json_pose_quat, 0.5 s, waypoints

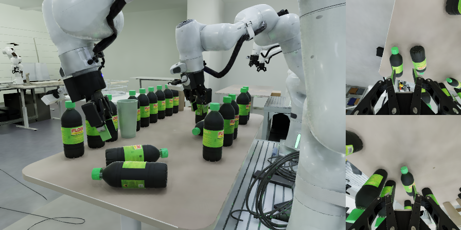R 409 50 127, -10 -23 -97, 91 -42 1, 57. L 509 497 131, -27 -13 -95, 44 -90 -1, 56. Camera 98 962 315, 42 -88 -22, -90 -43 1
{"right": {"position": [0.409, 0.050, 0.127], "rotation": [0.071, 0.837, 0.533, -0.106], "gripper": 0.057}, "left": {"position": [0.509, 0.497, 0.131], "rotation": [0.032, 0.962, 0.225, -0.149], "gripper": 0.056}}

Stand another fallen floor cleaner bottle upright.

{"right": {"position": [0.420, 0.075, 0.106], "rotation": [0.080, 0.779, 0.614, -0.104], "gripper": 0.056}, "left": {"position": [0.527, 0.537, 0.110], "rotation": [0.029, 0.967, 0.214, -0.134]}}
